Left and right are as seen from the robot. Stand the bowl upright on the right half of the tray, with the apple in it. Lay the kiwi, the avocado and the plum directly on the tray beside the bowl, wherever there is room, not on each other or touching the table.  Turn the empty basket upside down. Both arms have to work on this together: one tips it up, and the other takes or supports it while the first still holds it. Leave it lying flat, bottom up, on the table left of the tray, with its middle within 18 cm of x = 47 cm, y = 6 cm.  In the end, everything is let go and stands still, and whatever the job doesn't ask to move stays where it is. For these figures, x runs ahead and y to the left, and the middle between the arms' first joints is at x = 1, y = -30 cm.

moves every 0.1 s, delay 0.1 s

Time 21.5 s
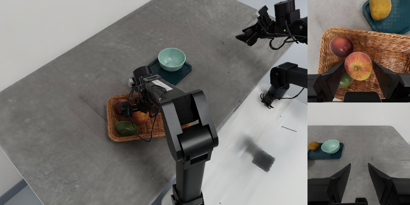C555 R588663450442559556570500572048 L485694373473593525593519532073

R500496501 L499502499499500500460
R500496501 L499502499499500500460
R500496501 L499493499
R501496502 L499483499
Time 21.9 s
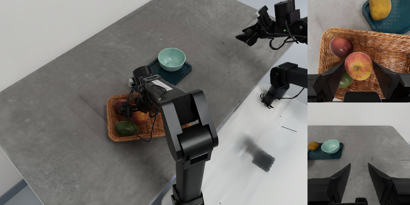C555 R588663449442559556569500572048 L485694373473593525593519532073

R501496502 L500468501
R500497501 L501459503
R500496501 L503460504
R500497501 L505465504
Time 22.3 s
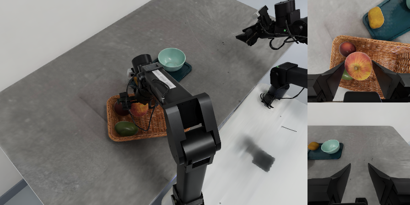C555 R588663450442559556569499572048 L485680376473593526593519531073

R500497501 L503482500
R500497501 L501495498
R501497502 L499502496
R501497502 L499501498
